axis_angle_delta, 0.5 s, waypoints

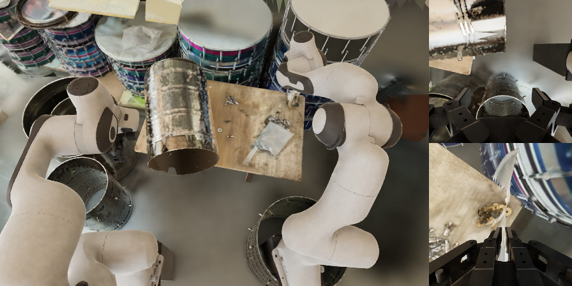R 714 -423 133, 7 -25 -97, 32 -91 26, 8. L 335 307 316, 2 0 -100, -100 0 -2, 85. Camera -87 30 1123, 46 -3 -88, -5 -100 1

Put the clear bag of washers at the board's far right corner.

right position: 0.1 0.4 -0.6; rotation: 0.03 -0.71 0.71 1.2; gripper: 5.8
